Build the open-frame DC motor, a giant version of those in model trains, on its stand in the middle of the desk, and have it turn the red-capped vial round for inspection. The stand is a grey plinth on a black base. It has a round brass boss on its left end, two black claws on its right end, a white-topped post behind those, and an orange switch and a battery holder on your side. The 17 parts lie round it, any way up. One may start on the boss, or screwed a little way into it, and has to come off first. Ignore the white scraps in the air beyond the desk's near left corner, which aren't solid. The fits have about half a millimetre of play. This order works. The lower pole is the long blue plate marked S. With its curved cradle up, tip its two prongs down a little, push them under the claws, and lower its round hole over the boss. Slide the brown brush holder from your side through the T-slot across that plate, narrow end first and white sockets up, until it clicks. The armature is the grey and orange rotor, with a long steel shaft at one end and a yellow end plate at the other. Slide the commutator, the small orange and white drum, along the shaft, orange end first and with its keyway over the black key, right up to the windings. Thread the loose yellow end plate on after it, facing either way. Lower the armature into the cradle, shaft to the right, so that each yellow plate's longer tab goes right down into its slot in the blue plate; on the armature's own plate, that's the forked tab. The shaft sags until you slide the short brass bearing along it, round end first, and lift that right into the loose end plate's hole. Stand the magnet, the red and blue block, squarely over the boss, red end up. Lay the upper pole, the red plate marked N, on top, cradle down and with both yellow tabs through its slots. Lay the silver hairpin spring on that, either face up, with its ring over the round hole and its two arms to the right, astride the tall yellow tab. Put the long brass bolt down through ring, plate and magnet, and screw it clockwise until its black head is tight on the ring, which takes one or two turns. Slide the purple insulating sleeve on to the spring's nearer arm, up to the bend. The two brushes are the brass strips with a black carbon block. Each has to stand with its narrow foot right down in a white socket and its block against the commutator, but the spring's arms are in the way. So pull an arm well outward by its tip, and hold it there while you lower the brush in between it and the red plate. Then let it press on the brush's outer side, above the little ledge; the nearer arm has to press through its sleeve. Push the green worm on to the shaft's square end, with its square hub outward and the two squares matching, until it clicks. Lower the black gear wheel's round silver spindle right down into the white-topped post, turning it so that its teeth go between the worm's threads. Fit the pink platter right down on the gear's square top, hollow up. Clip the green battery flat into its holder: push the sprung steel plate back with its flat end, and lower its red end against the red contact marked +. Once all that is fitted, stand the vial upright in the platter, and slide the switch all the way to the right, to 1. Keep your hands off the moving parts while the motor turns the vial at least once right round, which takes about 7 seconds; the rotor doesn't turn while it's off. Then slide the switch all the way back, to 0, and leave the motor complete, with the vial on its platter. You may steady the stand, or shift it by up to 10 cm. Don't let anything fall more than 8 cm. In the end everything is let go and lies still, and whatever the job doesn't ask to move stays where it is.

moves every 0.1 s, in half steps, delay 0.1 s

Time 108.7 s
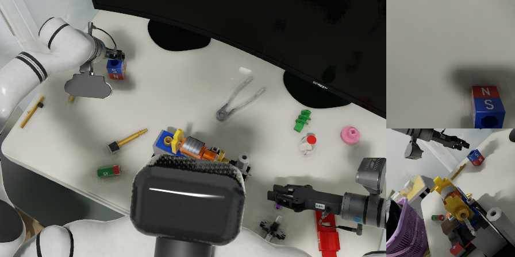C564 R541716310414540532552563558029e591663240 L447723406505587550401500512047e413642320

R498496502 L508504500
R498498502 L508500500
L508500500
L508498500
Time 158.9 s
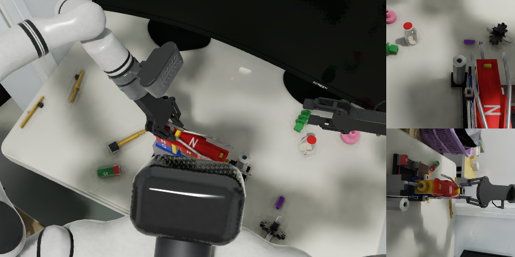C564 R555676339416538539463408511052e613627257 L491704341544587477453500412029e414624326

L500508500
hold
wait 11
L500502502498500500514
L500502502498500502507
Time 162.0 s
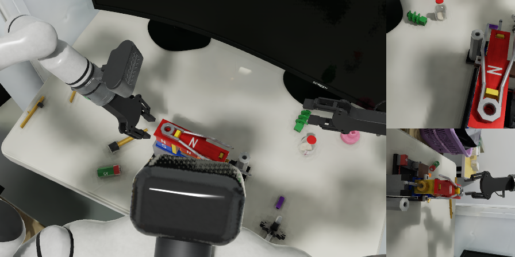C564 R555676339416538539463408511052e613627257 L472706345551586496487503401035e394623312

L416568501502444491500e430534400
L420568498502446489500e444540399
L424570497499448486500
L430572496498448482500
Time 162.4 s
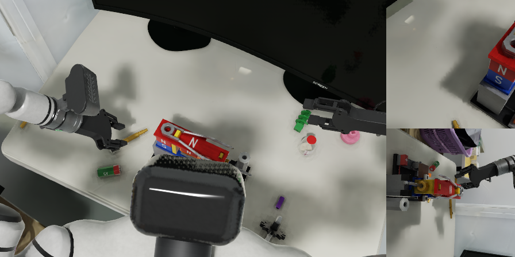C564 R555676339416538539463408511052e613627257 L455720345555582517525504403035e382630293

L438572498498452482500
L448572496498456482500
L474556501500472488500
L496544499498488492500
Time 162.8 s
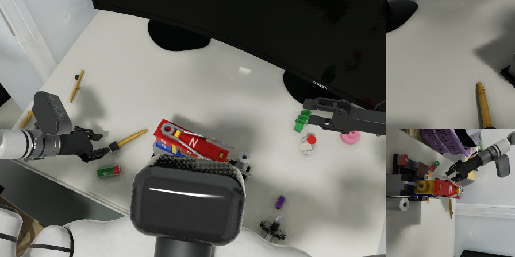C564 R555676339416538539463408511052e613627257 L444734346555577533551500414035e380640278

L507518503
L505506497
hold
hold
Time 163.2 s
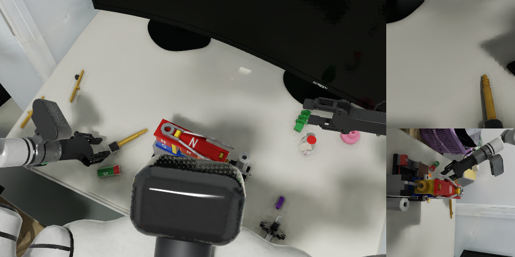C564 R555676339416538539463408511052e613627257 L444736346556575534553499415035e382644277

hold
L509512504
L516520507
L516518507
L514512507
L512512508
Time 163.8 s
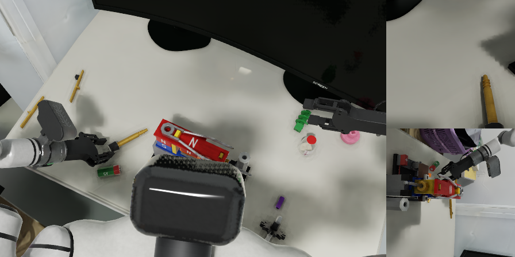C564 R555676339416538539463408511052e613627257 L447739347556575534553499415035e384647278

L511512506
L509512506
L509512506
L509512506
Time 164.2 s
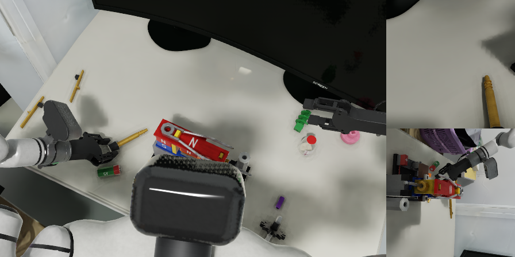C564 R555676339416538539463408511052e613627257 L449742349556575534553499415035e385649279

L507508505
L504504501
hold
hold
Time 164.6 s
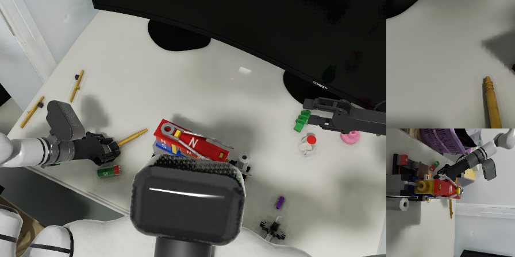C564 R555676339416538539463408511052e613627257 L450743349556575534553499415035e386650280

hold
L500502500498500500464
L500500502498500500464
L498500502500500500476
L498500500500500500476
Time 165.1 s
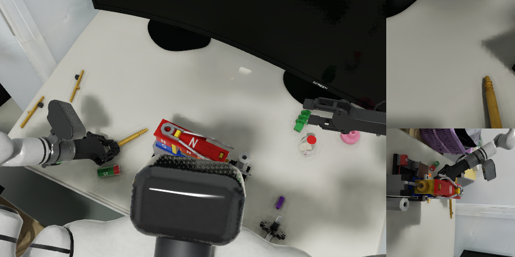C564 R555676339416538539463408511052e613627257 L450743349556576533552499415024e386649281

L498500500500500500476
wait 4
L500486500
L500470500
L508440500491494498490
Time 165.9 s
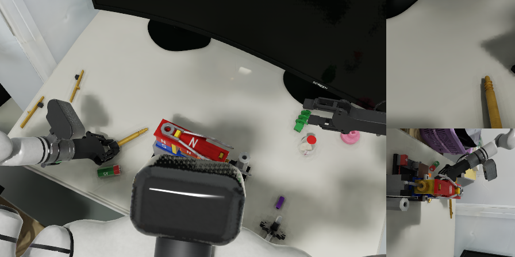C564 R555676339416538539463408511052e613627257 L450740349557575533552498415024e385646282

L516416499482486493490
L526408505467474487490
L527418501449462482490
L535420499443460483490
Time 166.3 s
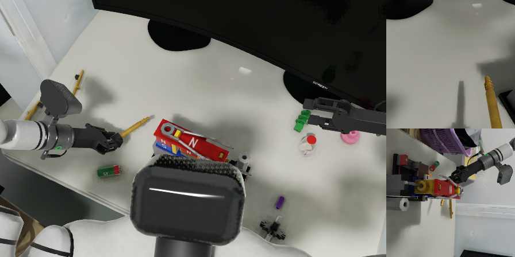C564 R555676339416538539463408511052e613627257 L456723348559577525567470433024e381633289

L538422496439460484490
L540424498440460488490e517454552
L540424498439458490490e520460549
L542424495439458492490
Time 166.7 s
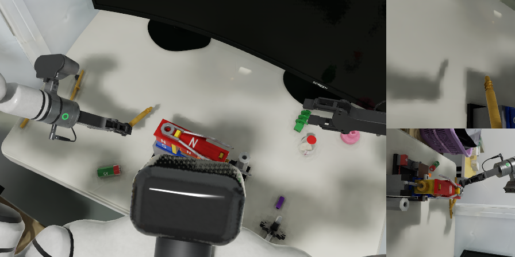C564 R555676339416538539463408511052e613627257 L464708346562578508578441479024e384622300

L540426498440458494490
L540428496438460498490
L544426495437458501490
L546426495437458503490
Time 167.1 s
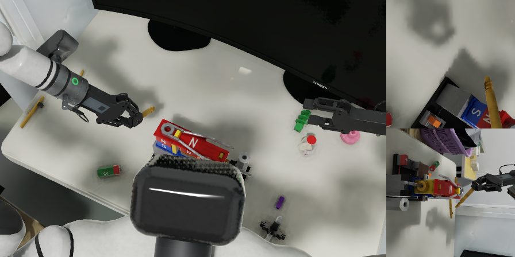C564 R555676339416538539463408511052e613627257 L472694345563577492574443535024e391615310

L544430495438460507490
L546434495438462509490
L549436492437462511490
L543448491441464512490
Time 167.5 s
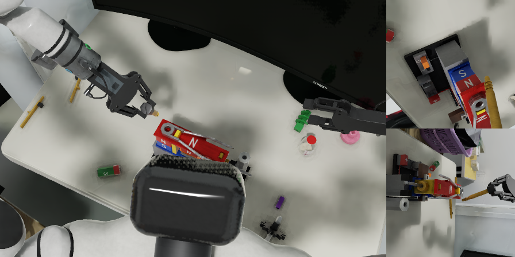C564 R555676339416538539463408511052e613627257 L479681345563574476558475578024e401610319

L541456491446470513490
L531484492467484509490
L529506490488496502490
L511512496
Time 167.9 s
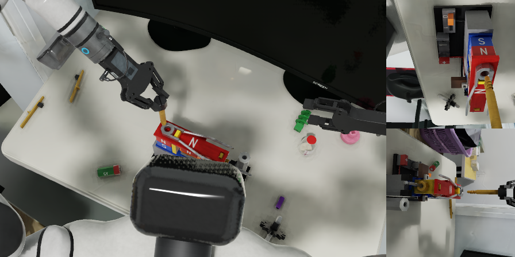C564 R555676339416538539463408511052e613627257 L486677343563571467546500589024e410609325

L504504499
hold
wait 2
L502508498502502500490
L504514497
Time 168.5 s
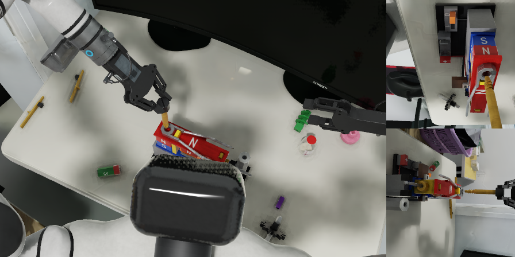C564 R555676339416538539463408511052e613627257 L486677343563571467547500588024e410610325

L504518497
L502520498
L500522498
L500522498
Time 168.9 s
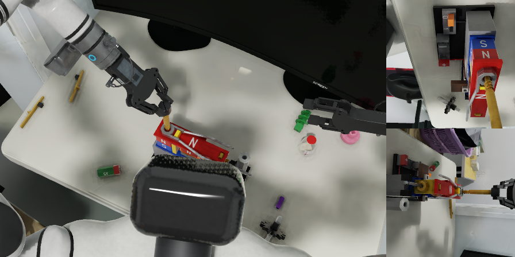C564 R555676339416538539463408511052e613627257 L487681343562571467547499588024e411611325

L500514500
L500512500
L498514502
L498514500
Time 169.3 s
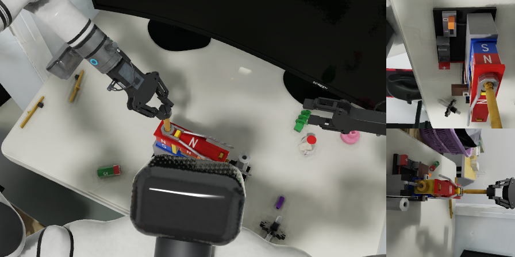C564 R555676339416538539463408511052e613627257 L487684343562571467547499588024e411613326

L500514500
L500516500
L500516498
L500508500
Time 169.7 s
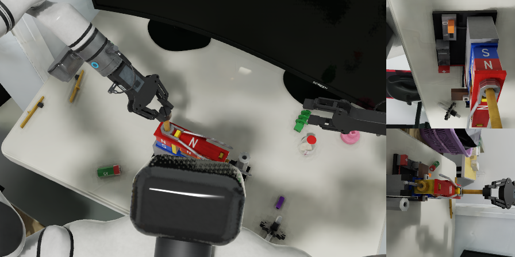C564 R555676339416538539463408511052e613627257 L487686343562571467547499588024e411614326

hold
hold
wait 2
L500510500
L500520500
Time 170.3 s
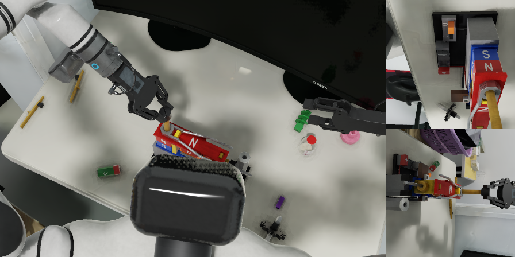C564 R555676339416538539463408511052e613627257 L487687343563571467547499588024e411615326

L500532498
L500534498
L500530498
L500520500
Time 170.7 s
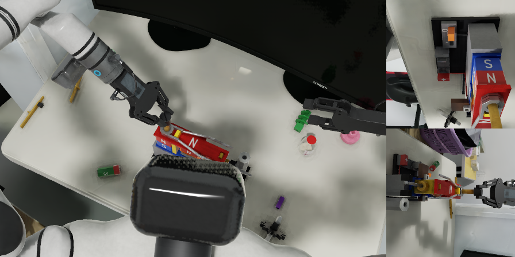C564 R555676339416538539463408511052e613627257 L486693343563571467547499588024e412618326

L500516500
L500516500
L500516500
L500516498
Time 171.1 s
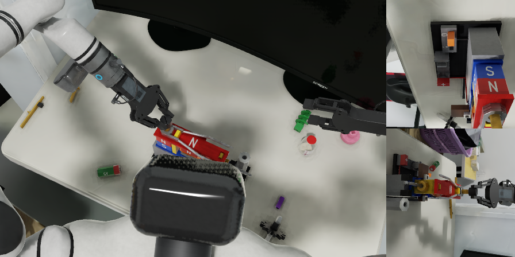C564 R555676339416538539463408511052e613627257 L486696343563571467547499588024e412621326

L500510498
L500510500
L500512500
L500508498
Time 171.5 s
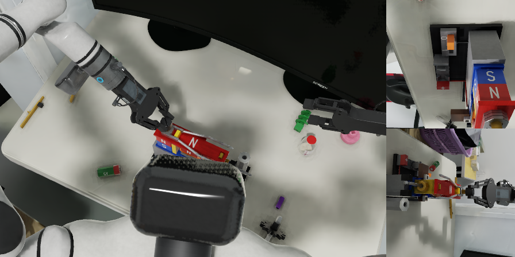C564 R555676339416538539463408511052e613627257 L486699343563571467547499588024e413622326

hold
hold
hold
L500500500500500498514
L500500500500500498512
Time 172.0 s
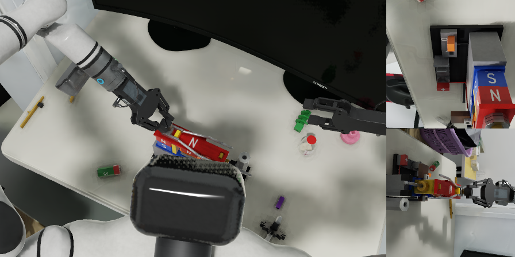C564 R555676339416538539463408511052e613627257 L486699343563571467547499588025e413622326

L500500500500498500510
hold
hold
hold
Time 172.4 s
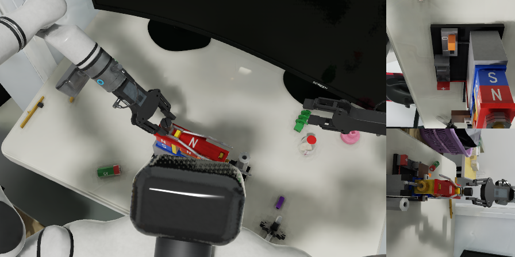C564 R555676339416538539463408511052e613627257 L486699343563571468546499589034e412622326

hold
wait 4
L500500500503500505500
L500500500506500511500
L500500502513502524500
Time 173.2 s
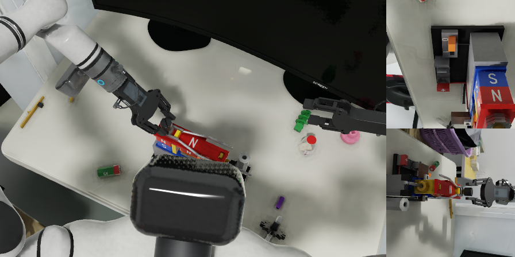C564 R555676339416538539463408511052e613627257 L487699343561573469546500589034e413619326

L499502504519502535500
L502498508525502540500
L498500509525502542500
L502496508527504543500
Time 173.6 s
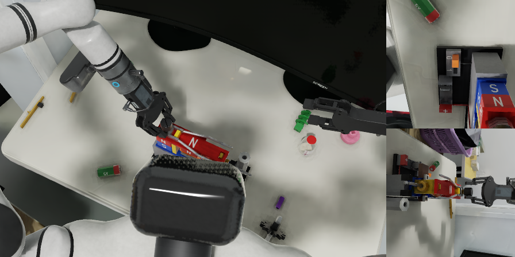C564 R555676339416538539463408511052e613627257 L486701342537591480545501589034e418607328

L504496507527504543500
L508496507525506540500e582470510
L506500501520506539500e582494510
L499504494514506530500
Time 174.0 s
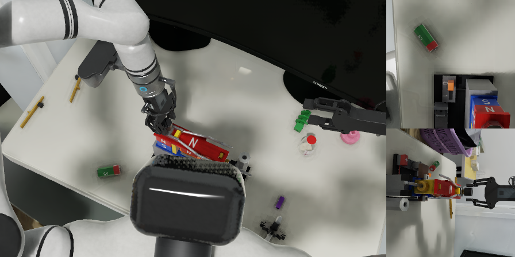C564 R555676339416538539463408511052e613627257 L486700344508600496544500590034e432598329

L503502495508506517500
L498502498504502509500
Le505510503
Le496512503
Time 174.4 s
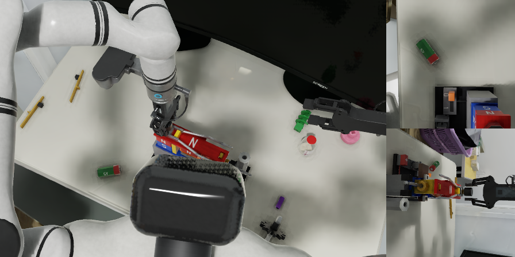C564 R555676339416538539463408511052e613627257 L486700344501600500546499589034e439597329

L495504497
hold
hold
hold
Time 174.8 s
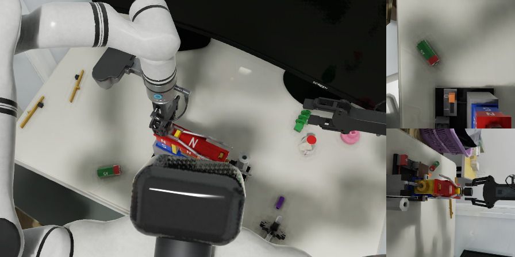C564 R555676339416538539463408511052e613627257 L486700344500600500546500589034e438598330

hold
L500500500500500500465
L500500500500500500465
L500500500500500500476
L500500500500500500476
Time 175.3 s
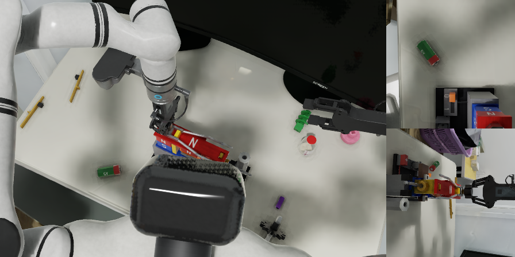C564 R555676339416538539463408511052e613627257 L486700343500600500546500589024e438599330

L500500500500500500476
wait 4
L500500500500546500490
L500500500500592500490
L500502500500602500490
L500502500500602500490e493528506
L500502500500602500490e493530506
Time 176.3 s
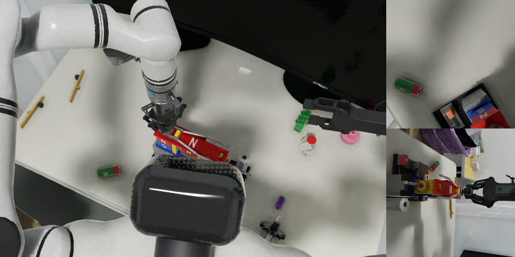C564 R555676339416538539463408511052e613627257 L486700343500600500594500533024e438601330

L500504502498602500490
L502502502498604500490
L502502500500602498490
L502502500500602498490
